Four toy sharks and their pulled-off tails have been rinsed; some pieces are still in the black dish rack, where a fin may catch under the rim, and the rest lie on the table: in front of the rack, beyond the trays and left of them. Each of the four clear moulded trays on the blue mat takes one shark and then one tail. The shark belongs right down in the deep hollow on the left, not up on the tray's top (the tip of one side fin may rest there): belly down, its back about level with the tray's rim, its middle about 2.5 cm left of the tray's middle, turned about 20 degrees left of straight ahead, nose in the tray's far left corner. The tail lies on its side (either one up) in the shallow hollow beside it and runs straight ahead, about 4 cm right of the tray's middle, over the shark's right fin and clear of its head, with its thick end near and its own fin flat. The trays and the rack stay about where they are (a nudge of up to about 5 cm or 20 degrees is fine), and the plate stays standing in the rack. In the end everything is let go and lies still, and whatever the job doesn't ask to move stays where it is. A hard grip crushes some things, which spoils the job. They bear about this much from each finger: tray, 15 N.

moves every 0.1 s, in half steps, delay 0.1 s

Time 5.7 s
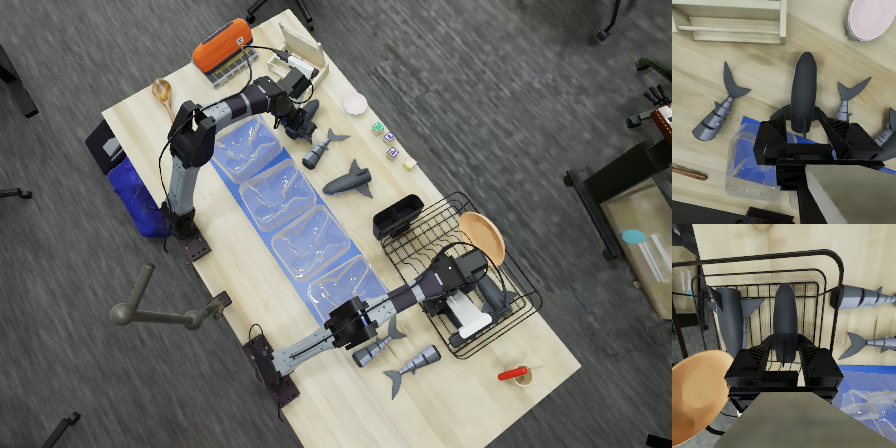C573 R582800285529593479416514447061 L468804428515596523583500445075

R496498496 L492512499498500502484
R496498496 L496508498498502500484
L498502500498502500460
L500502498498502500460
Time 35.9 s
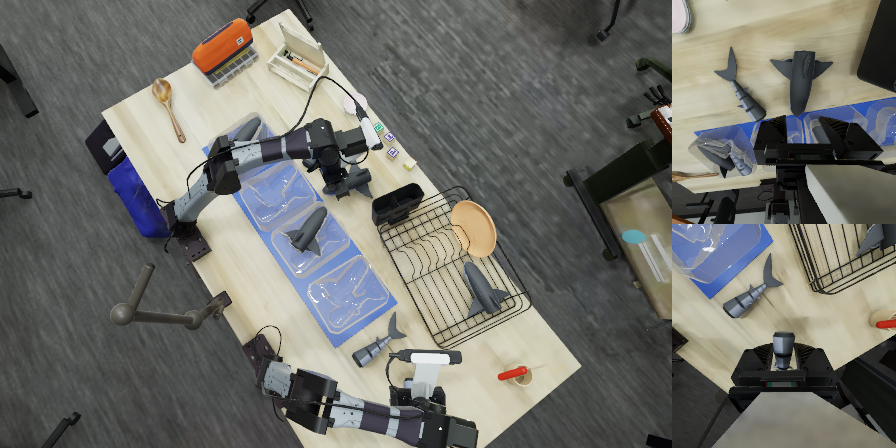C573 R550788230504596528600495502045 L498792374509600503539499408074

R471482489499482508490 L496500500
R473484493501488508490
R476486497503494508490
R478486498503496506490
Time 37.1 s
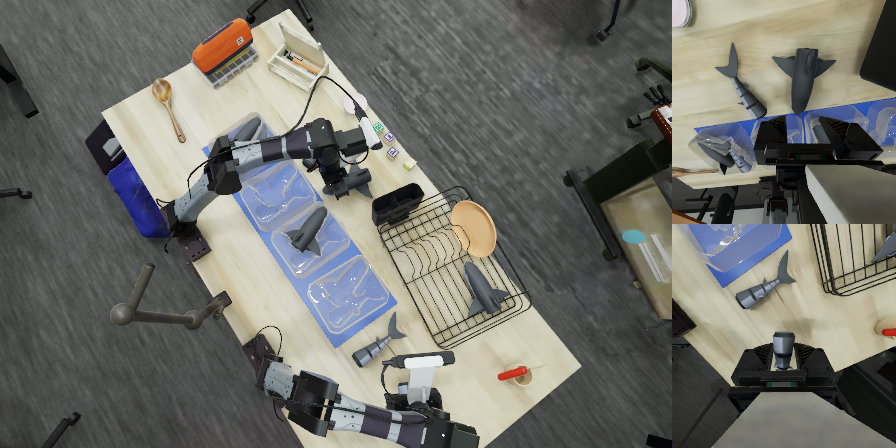C573 R546786228498596527599500510045 L498792374508600503540500408074

hold
R501516512506500499490 L517524506500502498500
R500532520512500499490 L531550513500504498500
R499552532518500500490 L538574516
R502564540524500500490 L538586518
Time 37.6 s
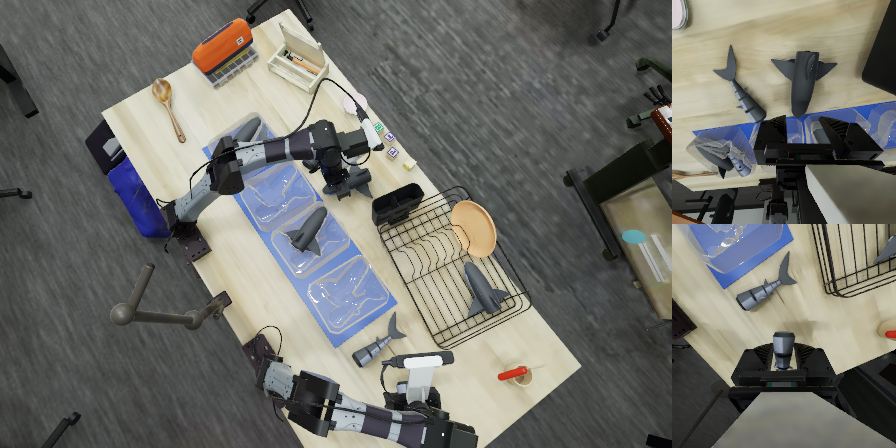C573 R544790230495595530599502510045 L500798375507600503540500408074

R511546533520500496490 L528556513
R516548535520500496490 L519544510502504496500
R514554537522500496490 L511540507
R508564541526500497490 L507532505
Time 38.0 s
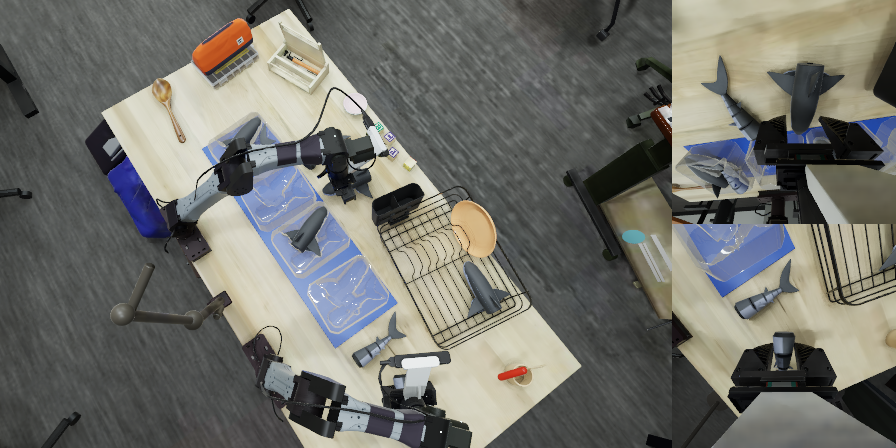C573 R545796233496592538599500510045 L504807376508600503539500408074

R507570544526500499490 L500524504
R510564537524500498490 L500512504
R511556533520500496490 L498508504
R511536525516500496490 L496508502
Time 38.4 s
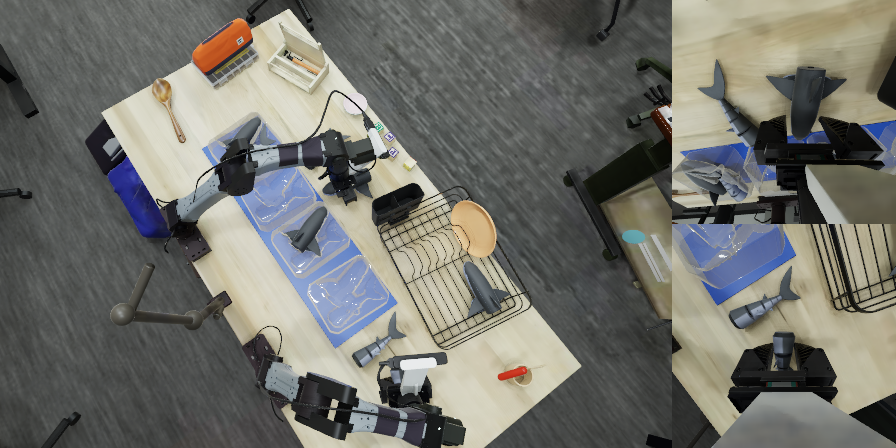C573 R544805238494588547599501510045 L505809376509600504539500408074

R510522519512500497490 L494506503
R508512515508500497490 L496504500500502500485
R503510514508500497490 L498502500500502500485
R501508512506500499514 L500498502500500500460
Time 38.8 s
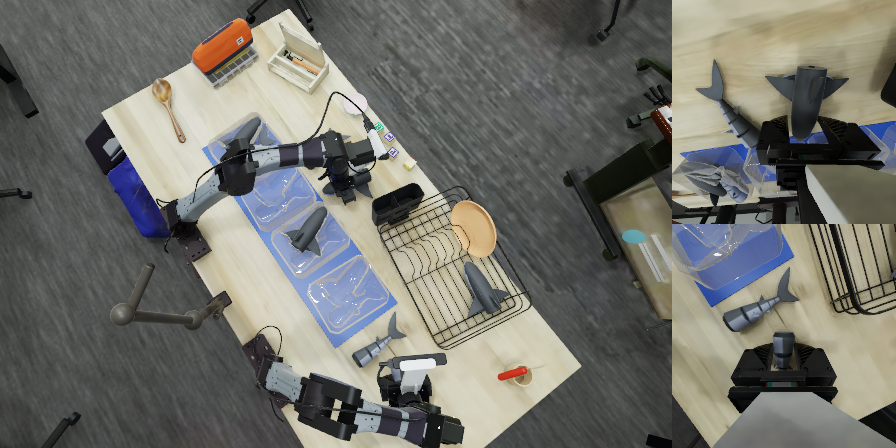C573 R545807238496588548599499510045 L504811376508600503538500407060

R501508512506500499510 L502492502500500498460
R499508510506500499509 L502492502500500498460
R499508508 L502492502500500498460
R498474498 L500458504500496498460
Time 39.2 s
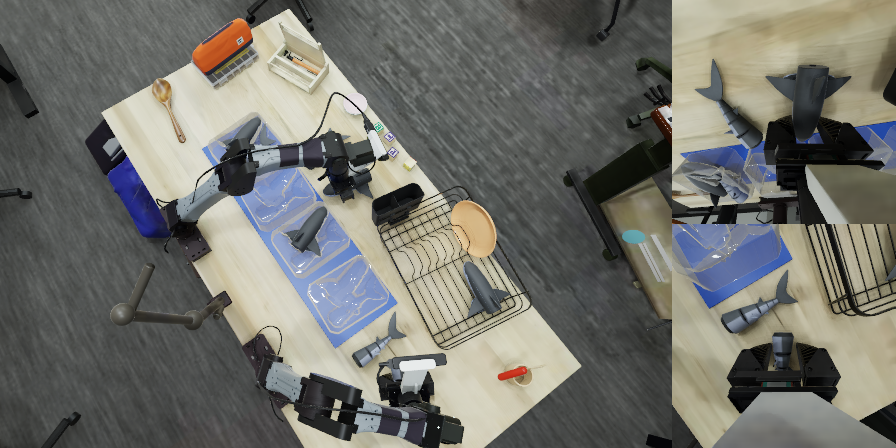C573 R545807240496586551599498510054 L504811376508600503537500407050

R499438490 L497422506
R500406484 L485404530500478496490
R498384478 L471408551500464496490
R490408485499542526517 L447436566496450500490
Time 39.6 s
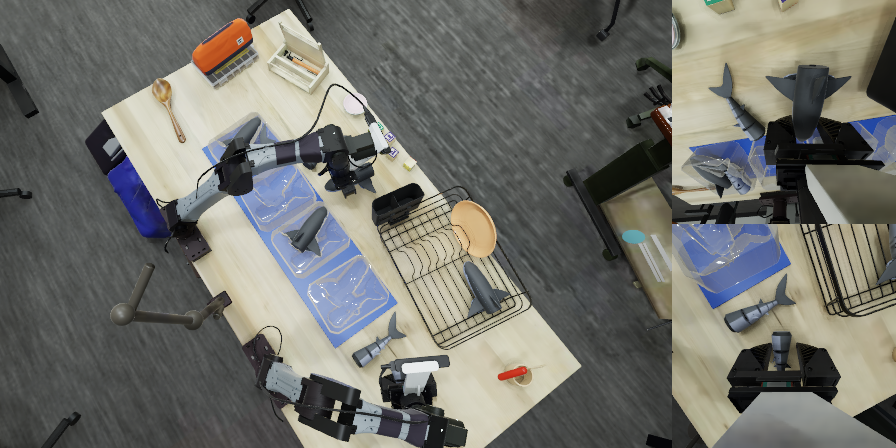C573 R547799238497586551599497511054 L505801379510599504541500409050

R481438494499580550517 L439440573496442498490
R478462500497612571510 L445434572499440494490
R484468500496630579500 L453426567501440490490
R492470497494638581500 L452428563501440492490
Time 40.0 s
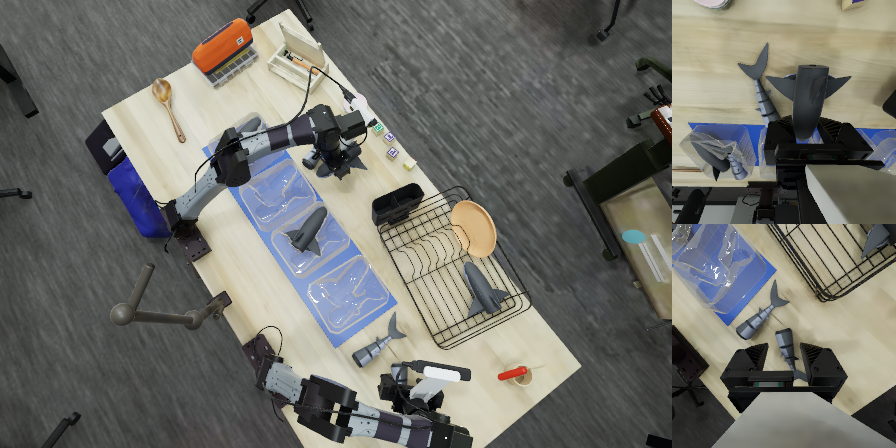C573 R546795237495585552593524471071 L496798392507600504565499424050

R496472496492644581500 L450436561501440494490
R497472494492646581500 L446446562500440496490
R499472494492646581500 L446446564502440496490
R499472494492646581500 L446446564504440496490
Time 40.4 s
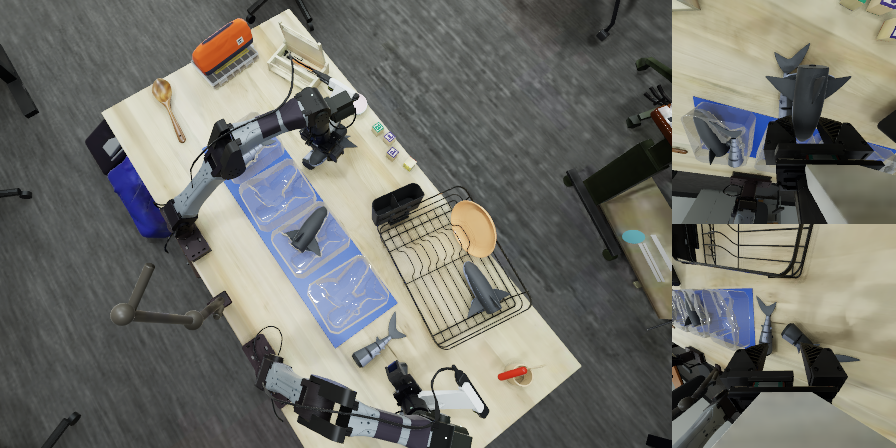C573 R546795237494585552539550423071 L488795401504600504583498445050

R499472494492646581500 L446448562504440496490
R499474494490648581500 L442452560504440498490
R501474492490648581500 L440454559504440498490
R501474492490646579500 L438454559504438498490
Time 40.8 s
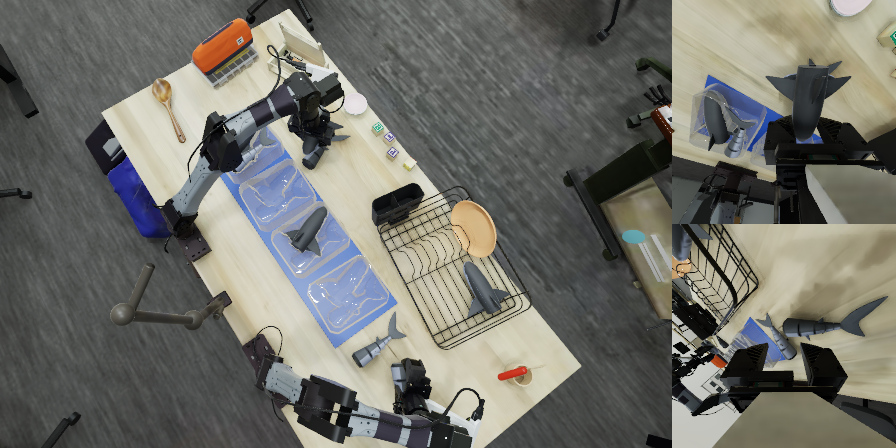C573 R546795237494585553461547421071 L480794411502600503595499470050

R501474492490646579500 L436458557504438500490
R501474492490646579500 L433458553504438500490
R499476490488646580500 L433460551506440499490
R499476492477608553500 L431462547506440499490
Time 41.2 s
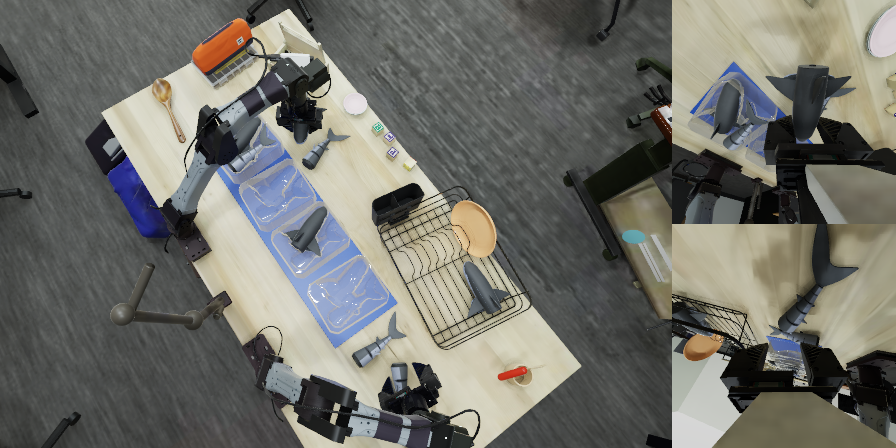C573 R545795237494585553407515466071 L471793420501600503600499499050

R499476492465568528500 L428462544506440501490
R503476490452536507500 L424462542506440501490
R507476491443518496500 L424464540506440501490
R507482487439510490500 L419466537506438501490
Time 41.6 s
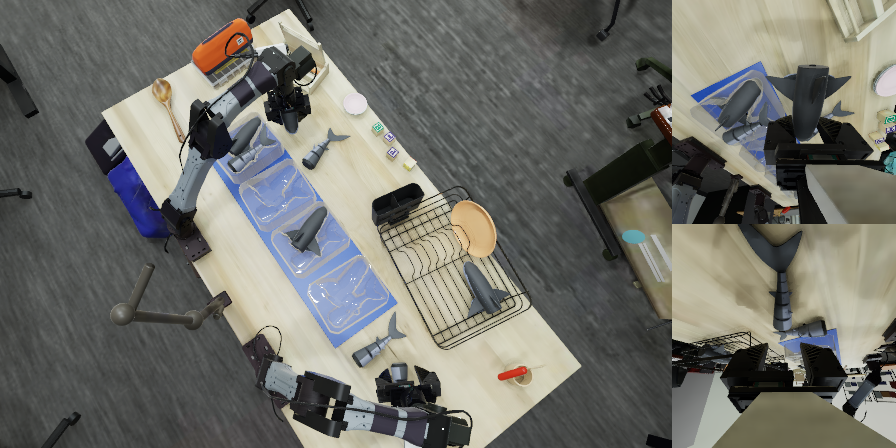C573 R544794240494590543400498490071 L461793427499600502596500526050

R508484479434508489500 L419466537506438501490
R509486473432506487500 L421466534506438501490
R513484469432506485500 L423466534508440501490
R515480466432506485500 L421468530508440503490
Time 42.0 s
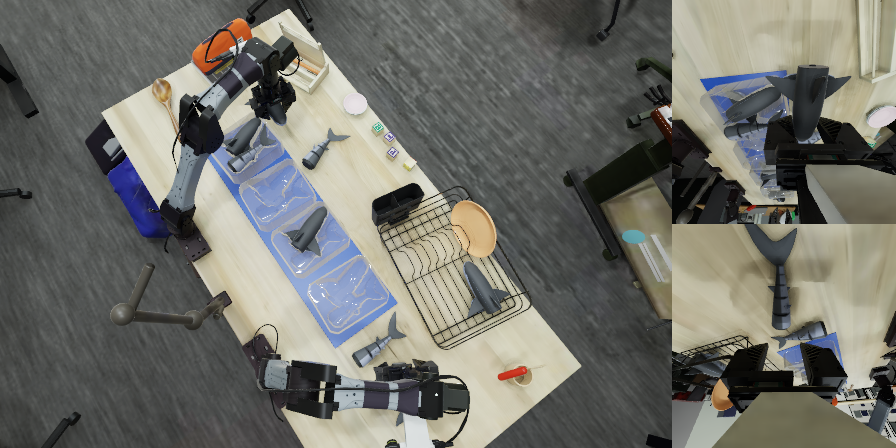C573 R543795243494598519401496489071 L450793433498600501585501553050

R514478464432508483500 L421468528508440503490
R516474464432508481500 L420468526508440503490
R514472464432508481500 L418470525508438503490
R516466464433506479500 L416474521508438503490
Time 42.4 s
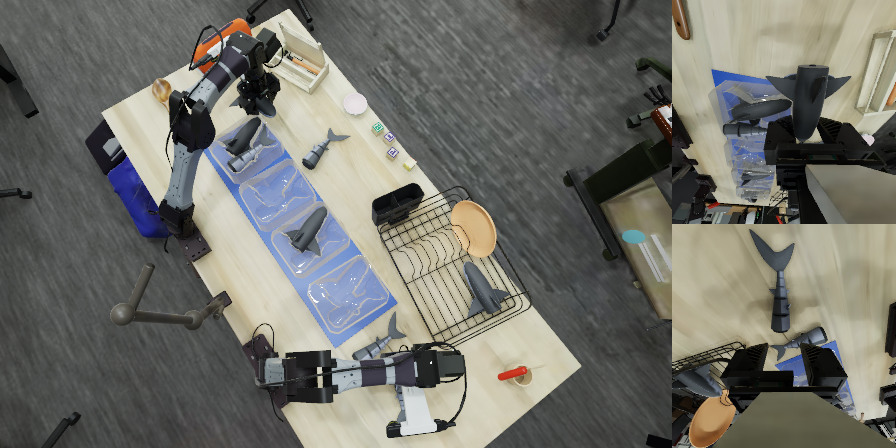C573 R543797244495600493401494488071 L439793438497600501567502574050

R518464462435506479500 L415476519508438503490
R516466460450508481500 L417480517509440505490
R516468458464508484500 L417482517509440505490
R514472458474508487500 L419486514509440505490
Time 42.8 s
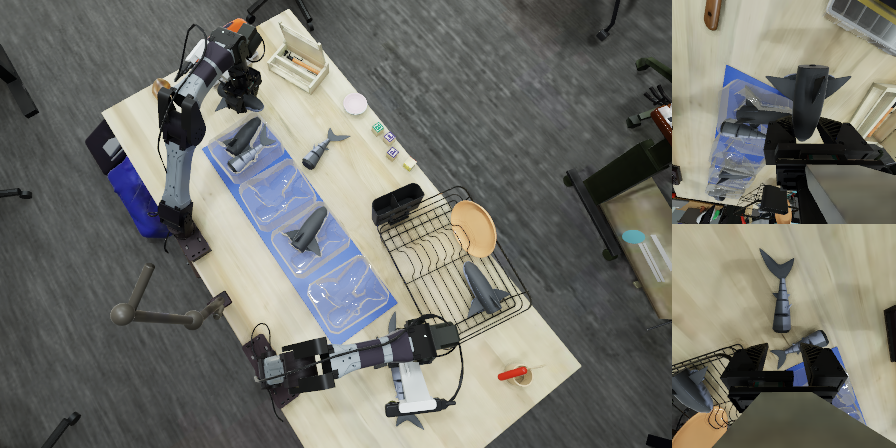C573 R544795245500597475401496488071 L428794442495600500543502590050

R512474463479506488500 L417488511507440505490
R511476467481504490500 L440482506507456505490
R511476467481504490500 L446482506509460505490
R509476471485502490500 L452482501509462505490
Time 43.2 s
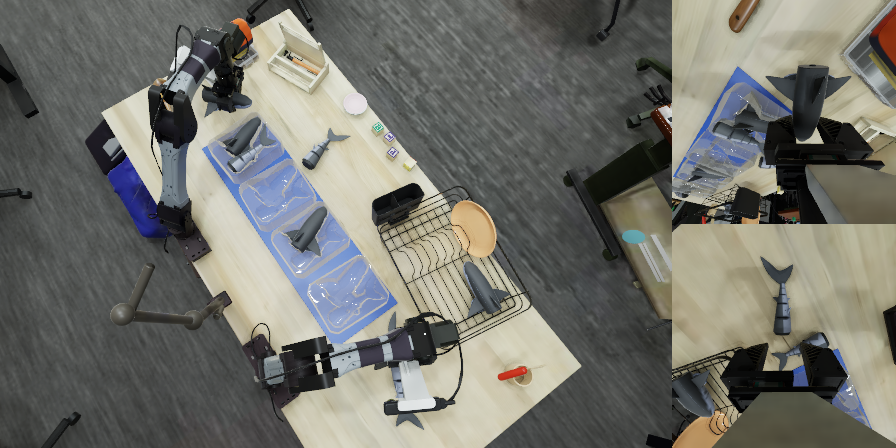C573 R544795243500596471401497490071 L418796444494600499520502598050

R508478477487502491500 L450484499507464505490
R507482485491500493500 L456480501507470505490
R505486491495500494500 L458480500507472505490
R504490496 L464480498505476506490
